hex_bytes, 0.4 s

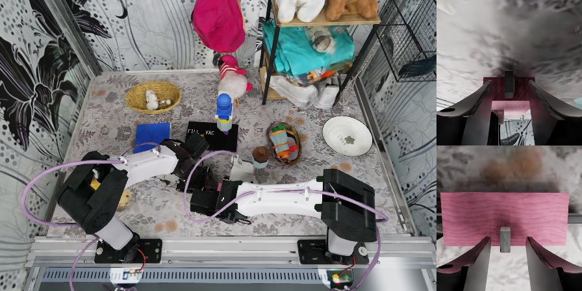R 31 802 268, 16 77 62, 97 -1 -24, 36. L -53 831 311, 27 96 -6, 23 0 97, 36. Camera 852, -3 86 50, 100 3 0

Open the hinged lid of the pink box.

7FE8038078008008009A67FE7FD8078008008009B3
